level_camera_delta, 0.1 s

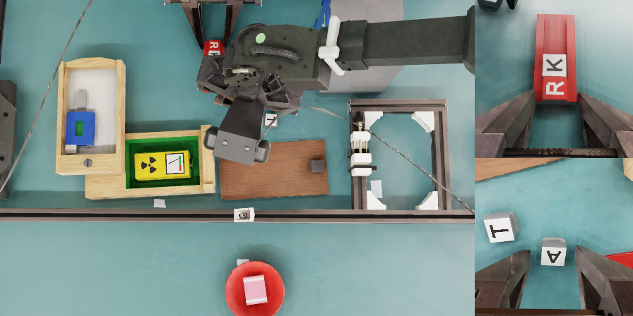R 11 788 236, 0 100 0, -96 0 27, 34. L -46 791 337, -1 61 -79, -100 1 2, 32. Camera 804, -1 98 18, 100 1 0

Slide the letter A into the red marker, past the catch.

R501500499500500500501 L500505501501500500468
